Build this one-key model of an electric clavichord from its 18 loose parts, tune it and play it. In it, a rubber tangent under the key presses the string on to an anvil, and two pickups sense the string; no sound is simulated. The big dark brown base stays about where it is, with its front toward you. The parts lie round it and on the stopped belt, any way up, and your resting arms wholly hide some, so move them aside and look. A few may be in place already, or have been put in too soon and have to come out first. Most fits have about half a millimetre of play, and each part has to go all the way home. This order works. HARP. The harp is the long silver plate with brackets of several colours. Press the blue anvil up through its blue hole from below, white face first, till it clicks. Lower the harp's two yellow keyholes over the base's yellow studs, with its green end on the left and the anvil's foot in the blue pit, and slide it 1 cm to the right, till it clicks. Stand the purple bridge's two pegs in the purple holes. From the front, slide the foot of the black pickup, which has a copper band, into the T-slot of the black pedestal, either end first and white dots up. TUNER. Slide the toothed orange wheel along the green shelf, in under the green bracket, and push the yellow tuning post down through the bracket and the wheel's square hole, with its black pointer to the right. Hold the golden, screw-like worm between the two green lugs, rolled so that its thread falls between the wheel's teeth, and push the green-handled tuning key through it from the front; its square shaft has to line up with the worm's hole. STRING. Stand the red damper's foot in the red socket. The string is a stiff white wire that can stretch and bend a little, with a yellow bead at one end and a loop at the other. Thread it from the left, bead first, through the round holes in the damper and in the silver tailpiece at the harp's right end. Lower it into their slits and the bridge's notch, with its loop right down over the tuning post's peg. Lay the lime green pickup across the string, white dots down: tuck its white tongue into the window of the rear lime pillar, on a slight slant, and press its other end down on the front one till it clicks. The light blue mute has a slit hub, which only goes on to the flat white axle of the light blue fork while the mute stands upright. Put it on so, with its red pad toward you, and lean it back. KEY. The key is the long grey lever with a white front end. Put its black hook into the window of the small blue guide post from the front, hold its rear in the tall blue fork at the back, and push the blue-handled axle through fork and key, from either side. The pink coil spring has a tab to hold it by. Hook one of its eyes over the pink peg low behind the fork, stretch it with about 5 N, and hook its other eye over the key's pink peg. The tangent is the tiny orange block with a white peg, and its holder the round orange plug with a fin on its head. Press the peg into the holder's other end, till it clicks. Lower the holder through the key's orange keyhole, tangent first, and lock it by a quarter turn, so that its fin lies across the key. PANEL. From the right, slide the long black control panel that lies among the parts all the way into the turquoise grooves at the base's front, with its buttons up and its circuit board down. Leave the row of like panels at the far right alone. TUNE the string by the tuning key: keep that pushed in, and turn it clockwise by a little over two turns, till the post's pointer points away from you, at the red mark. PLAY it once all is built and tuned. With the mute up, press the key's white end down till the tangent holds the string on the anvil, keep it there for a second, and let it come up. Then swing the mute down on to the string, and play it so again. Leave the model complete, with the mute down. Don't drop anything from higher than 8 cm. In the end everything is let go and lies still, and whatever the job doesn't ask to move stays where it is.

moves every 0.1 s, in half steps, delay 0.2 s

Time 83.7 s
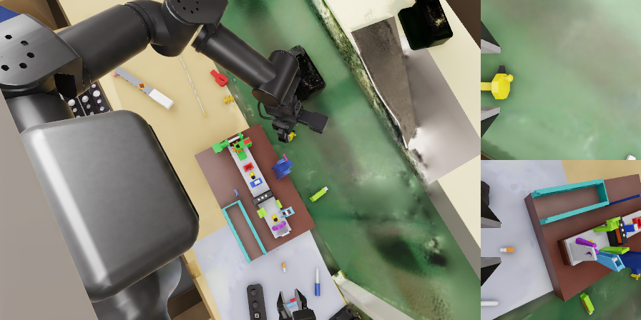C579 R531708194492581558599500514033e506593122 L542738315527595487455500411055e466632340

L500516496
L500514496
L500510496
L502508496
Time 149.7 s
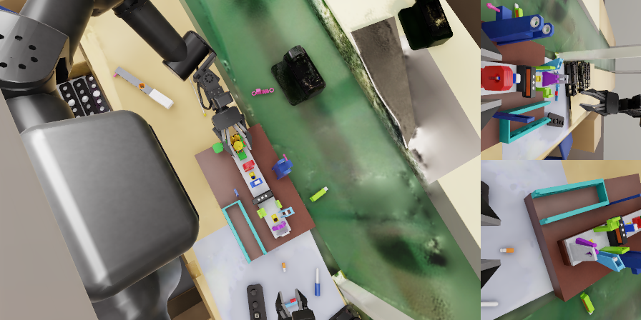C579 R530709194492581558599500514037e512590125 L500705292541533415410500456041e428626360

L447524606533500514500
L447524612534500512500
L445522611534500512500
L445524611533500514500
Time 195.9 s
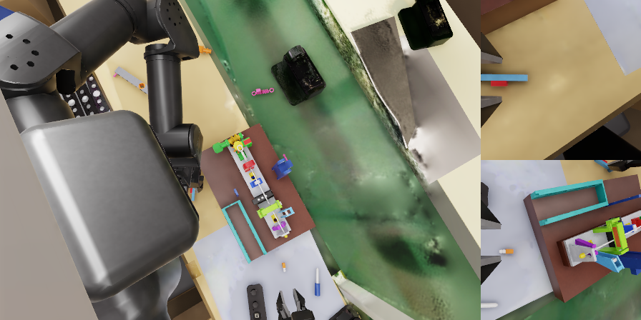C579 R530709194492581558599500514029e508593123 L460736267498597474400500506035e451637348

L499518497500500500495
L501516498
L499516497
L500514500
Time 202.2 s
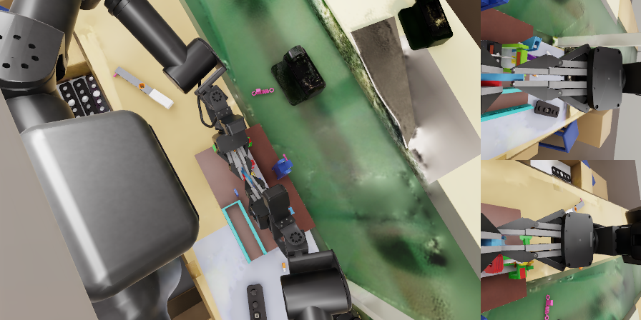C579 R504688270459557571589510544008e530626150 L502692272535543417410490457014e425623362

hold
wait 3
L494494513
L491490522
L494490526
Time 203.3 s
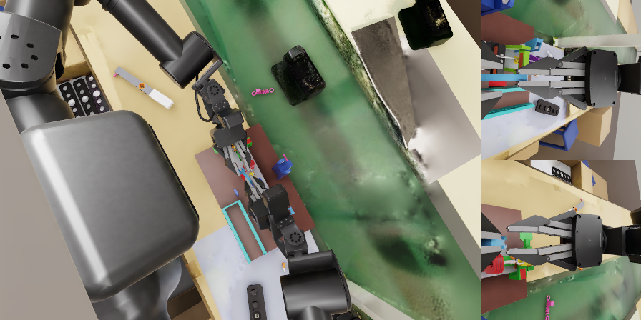C579 R504688269459557571589510544008e530626150 L501690275534543416410490458023e422621363

L496494516
L496494516
L497494514
L498496508
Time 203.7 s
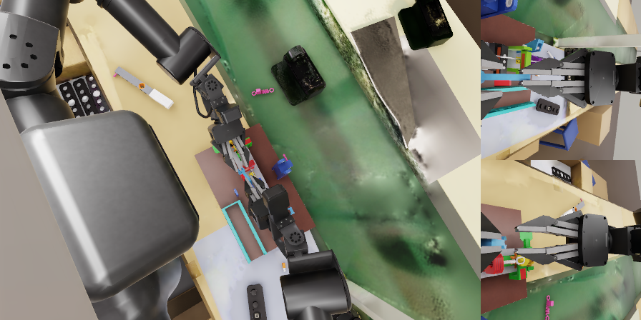C579 R504688269459557571589510544008e530626150 L500689277534543416410489458023e420619363

L500498504
hold
hold
hold
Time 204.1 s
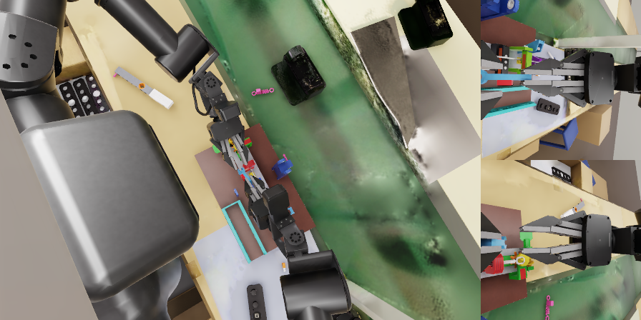C579 R504688269459557571589510544008e531626150 L499688279535543416410490458023e418618364

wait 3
R511500492493500496493 L491506518504498502500
R521502484487500491493 L480510535508496502500
R538496472478498482493 L465520561513492504500
R550496462469496478493 L454526575516490508500
R564492456464494473493 L444534595520486510500
R571492451461494470493 L438536606520486510500
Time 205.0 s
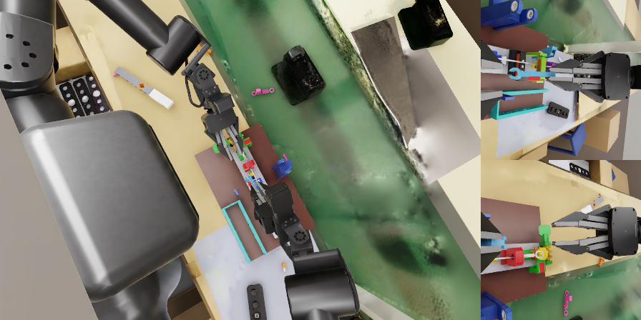C579 R510690264464570562590509543008e533622150 L495691287537549421412491454023e411615364

R567492455463496471493 L434538610521486511500
R562494461466496474493 L436536611522484509500
R546500470472494479493 L435536613522484509500
R537504476478496482493 L433538612521484511500
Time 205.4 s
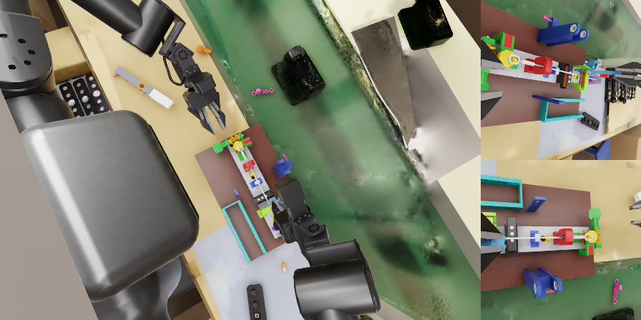C579 R524690253478590538590503543008e538617155 L483698308540562432417493445023e398607362

R522506482484498488493 L438536601520486510500
R512504490490498493493 L443532592518488509500
R503502495 L455526573514490507500
L462522559511492505500
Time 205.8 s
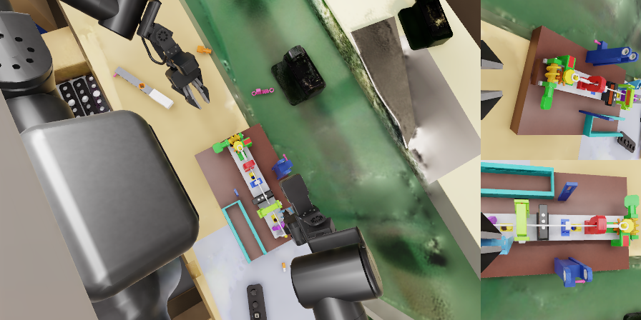C579 R531690249488596524590500545008e542615161 L471704330542573447423498436023e388602359

L472516538507494504500
L480512526504496504500
L490506511
L494504504
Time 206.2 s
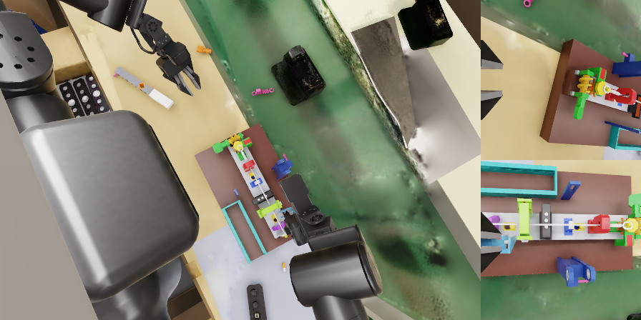C579 R532691248489597523589499545008e542615161 L465708340543578454426500432023e385600358

L497502501
L497502501
L497502501
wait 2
R500506500
R501510503
R499510502
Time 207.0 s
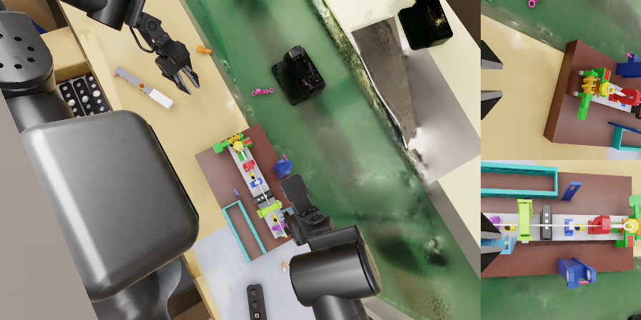C579 R531691248489597523589500545008e542615162 L464708341542579454427500432023e385600358

R499510502
R500508500
R502508501
R502508501
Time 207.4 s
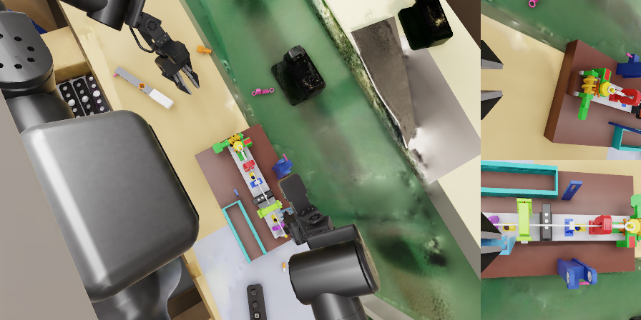C579 R531692248489597523589500545008e542615162 L464708341542579455427500432023e385600358

R502508501
R500508500
R500508500
R500508500e502492501
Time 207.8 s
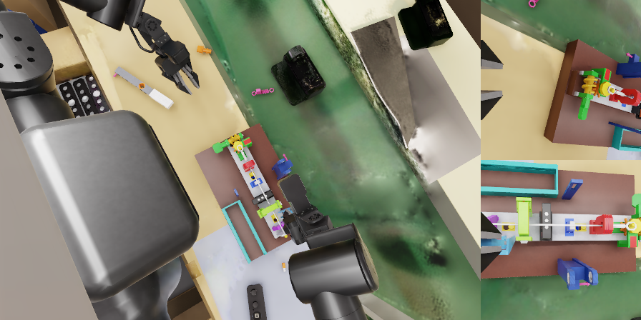C579 R531693248489597523589500545008e542615162 L464708341542579455427500432023e385600358

R502510501e504492502
R502508501
R502510501
R502510501
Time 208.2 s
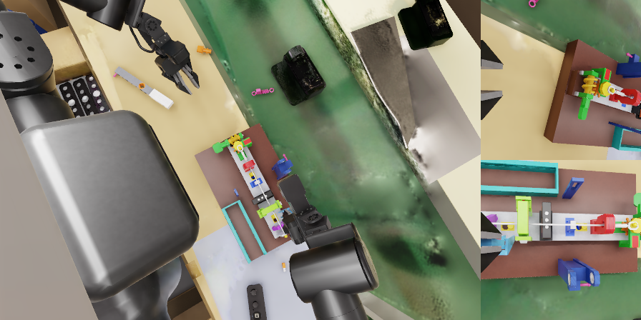C579 R531695248489597523589500545008e542615162 L464708341542579455427500432023e385600358

R500510500
R500508500
R500508500
R502506501
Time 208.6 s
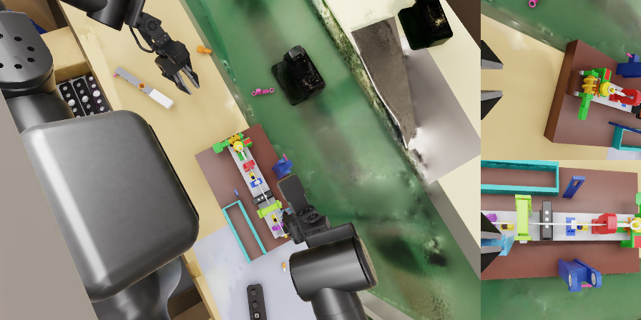C579 R531696248489597523589500545008e542615163 L464708341542579455427500432023e385600358

hold
hold
hold
hold
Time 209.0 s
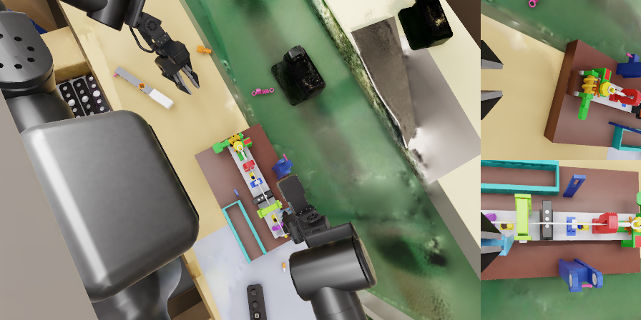C579 R531697248489597523589500545008e542615163 L464708341542579455427500432023e385600358

R505500503494500513493
R511500505488500525493
R514502507488500525493
R515502505489500521493
R511502505491500518493
R511502505491500518493
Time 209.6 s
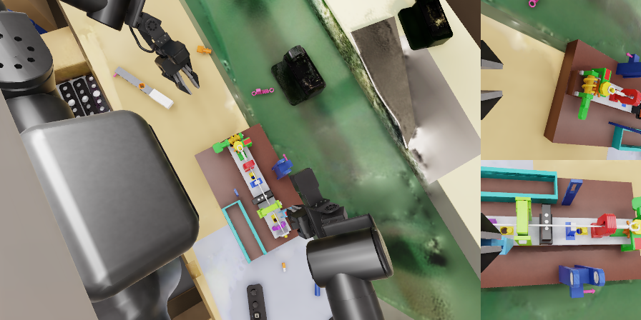C579 R533697249474595516588517545008e544614167 L464708341542579455427500432023e385600358

R511504505490500520493
R511504505491500518493
R505502503494500508493
hold
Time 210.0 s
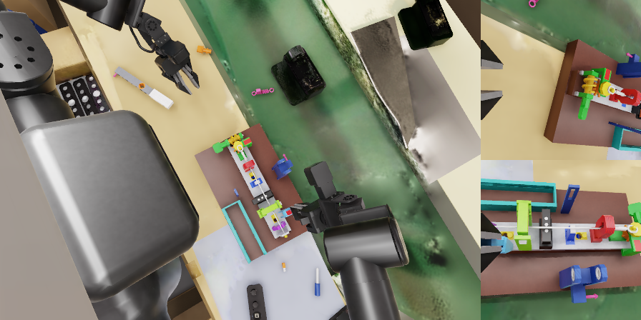C579 R535698250461591510584532543008e546614172 L464708341542579455427500432023e385600358

hold
hold
hold
R501500498500500500516
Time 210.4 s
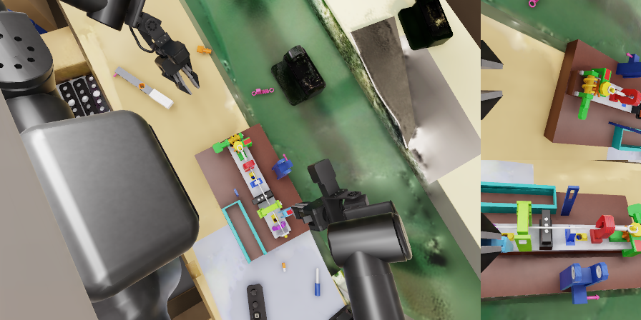C579 R536698251459591508584534543008e547614174 L464708341542579455427500432023e385600358

R501500498500500500516
R500500500500500500513
hold
hold
hold
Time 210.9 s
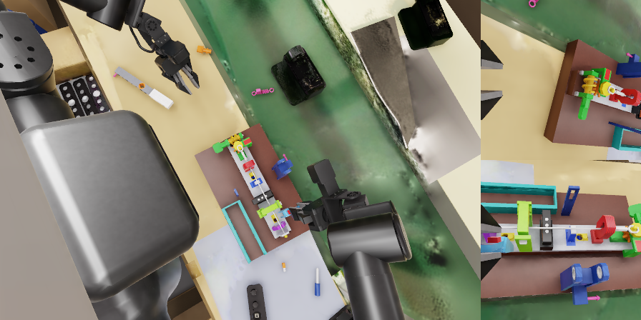C579 R535698250459591508584534543022e547613174 L464708341542579455427500432023e385600358

hold
R509480500
R517462497
R522454495501502498505
R521454497500500500505
R512472499
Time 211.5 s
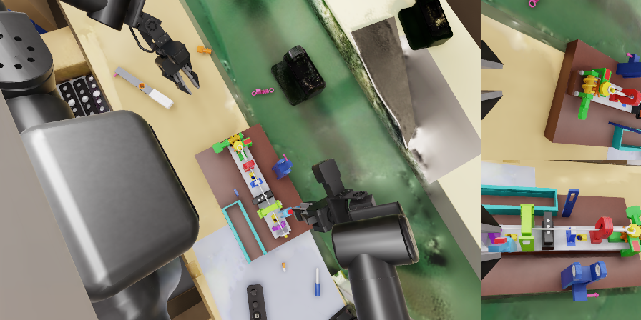C579 R538694250459591508584534543022e547611174 L464708341542579455427500432023e385600358

R508490502
hold
hold
hold
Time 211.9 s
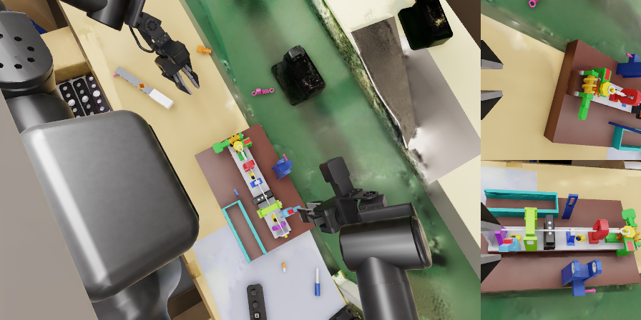C579 R540689250458591508583535543026e547609172 L464708341542579455427500432023e385600358

hold
R493508483501504498500
R487514469502506496500
R469524445501510494500
R461530429502514492500
R451538411502516492500
R447544400501518489500
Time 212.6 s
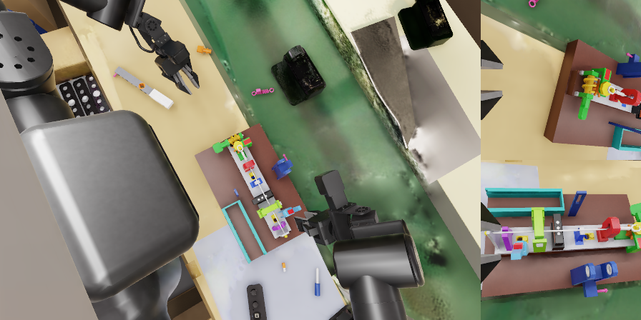C579 R537692242464592512588530538026e544609164 L464708341542579455427500432023e385600358

R461552394500518491500
R477556393502518492500
R498564392500520491507
R507566392500520491507
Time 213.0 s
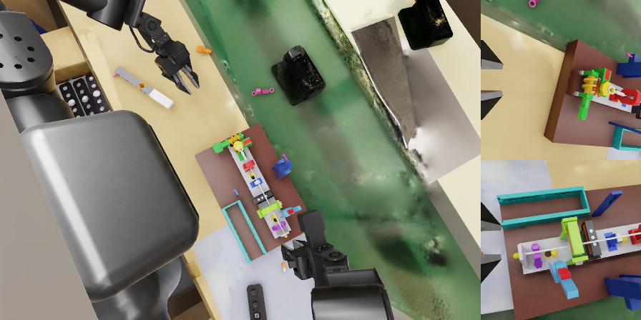C579 R531701224474595518594521527026e533609145 L464708341542579455427500432023e385600358

R519568395500520491515
R522570393498520490512
R542568407499520488514
R560566420501520489509
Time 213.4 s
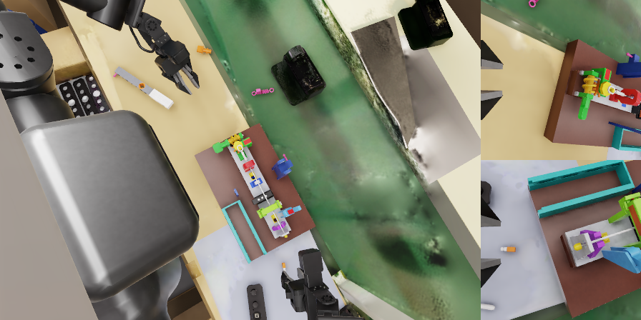C579 R534714204485596523598512515038e522606133 L464708341542579455427500432023e385600358

R573556443501518489505
R578550456500518491500
R566538475501514494500
R554532478499510493500
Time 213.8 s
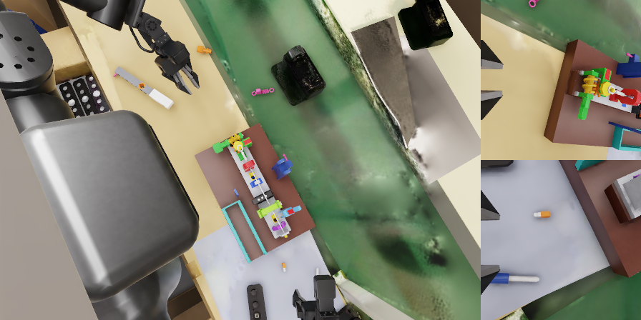C579 R548726190496597525600504501049e520606131 L464708341542579455427500432023e385600358

R533522487500506496500
R518514491
R506508496
R500504500
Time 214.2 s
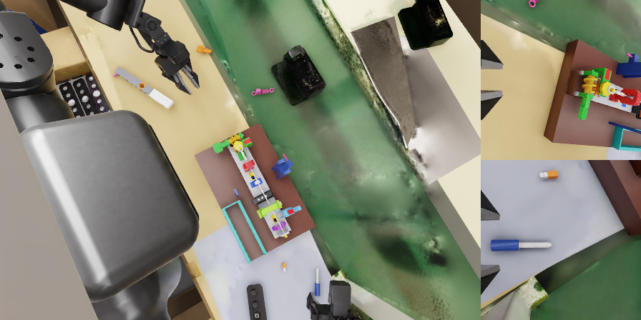C579 R558731186501597526600500495049e522609133 L464708341542579455427500432023e385600358

R496502503
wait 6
R499518502500500500495
R500532504500500500495
R498534504
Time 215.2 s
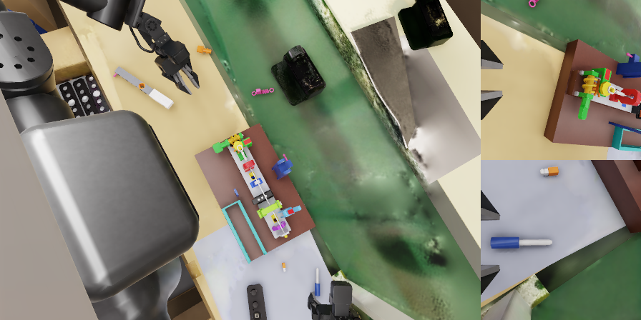C579 R558732186501597526600500495049e523610134 L464708341542579455427500432023e385600358

R500522500
R500518500500500500493
R502516501501500498493
R499516502500500500495
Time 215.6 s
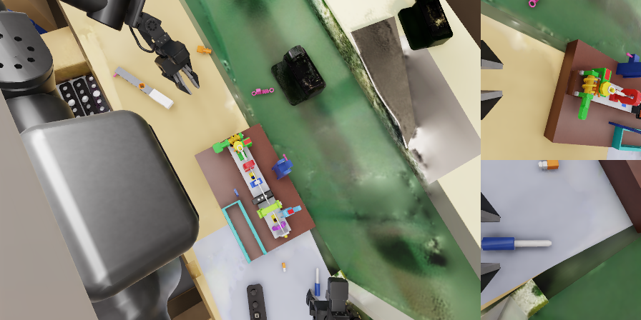C579 R558738187501597526600500495044e524613137 L464708341542579455427500432023e385600358

R500516500
R502516501
R500514500
R500510500
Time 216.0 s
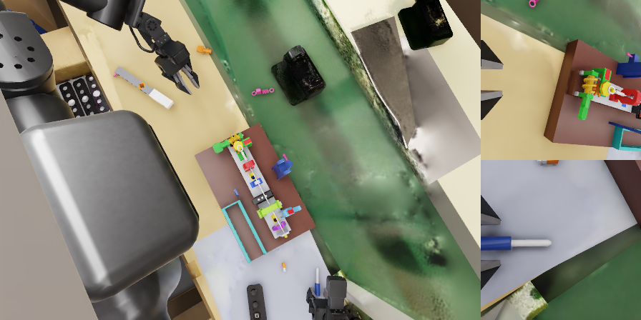C579 R558741187501597526600500495039e525615138 L464708341542579455427500432023e385600358

R500508500
R502504501499500497468
R503502499499500497468
R500500500500500500478
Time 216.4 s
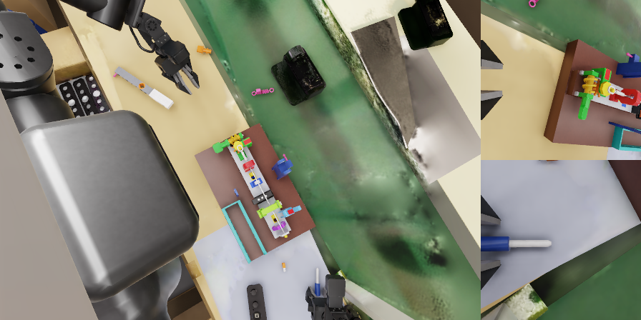C579 R558743187501597526600500495034e526617139 L464708341542579455427500432023e385600358

R501500498500500500492
R501498498500500500492
R501500498500500500492
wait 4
R501478498
R501458498
R503426504
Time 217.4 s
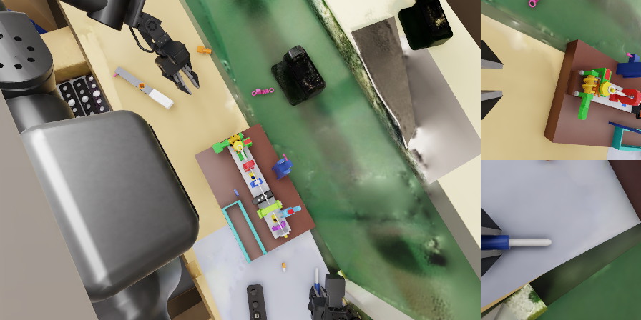C579 R558742187501597526600500495016e525616138 L464708341542579455427500432023e385600358

R504404509
R507380508
R507368508
R513370531507498490490
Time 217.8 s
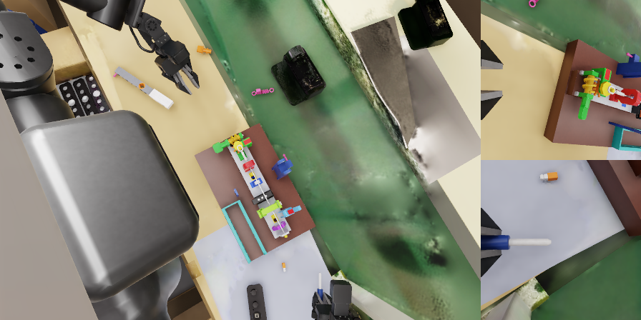C579 R557727186500597525600501495016e521607132 L464708341542579455427500432023e385600358

R514380556510496485490
R511424595514492476490
R513462623521490468490
R503488638522488469490
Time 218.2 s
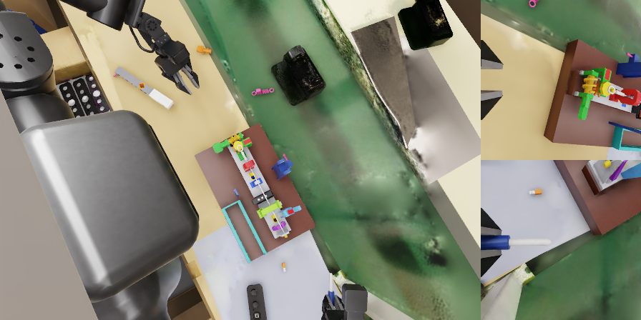C579 R559704193507596529600493496016e515599127 L464708341542579455427500432023e385600358

R502494640522488469490
R495498640518482478490
R490500638514478485490
R482500630504466506490
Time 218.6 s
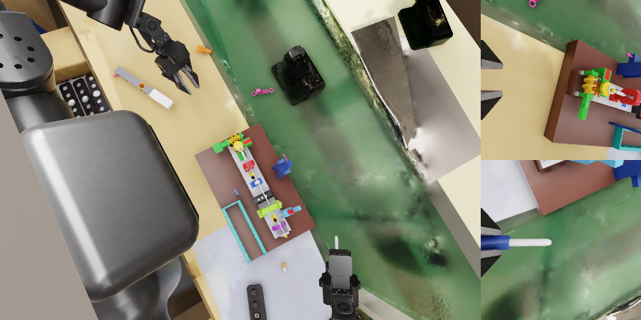C579 R562701220526586543596470501016e522604132 L464708341542579455427500432023e385600358

R473500621492454525490e558554580
R475490599482462536490e559548592
R460494576472474547490
R457492559467478548490
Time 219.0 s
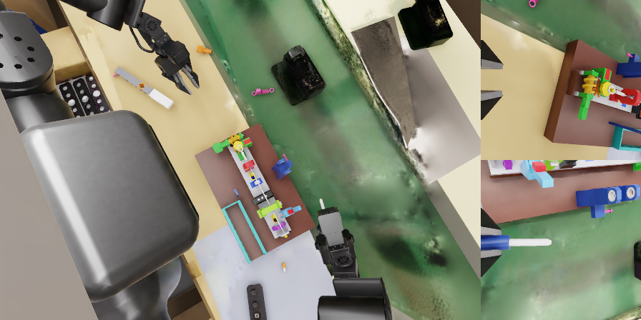C579 R557702243505589546595481526016e533613147 L464708341542579455427500432023e385600358

R461490552463482547490
R462494541465486543490
R464494540469486540490
R474498530476490530490
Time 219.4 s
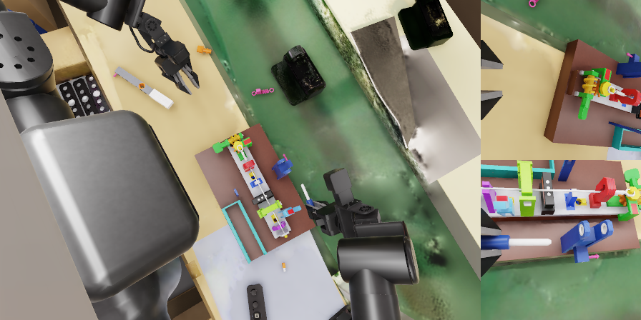C579 R546702253466592520589524540016e544617170 L464708341542579455427500432023e385600358

R480502526480492521490
R489510513489496513490
R496518507
R500512500
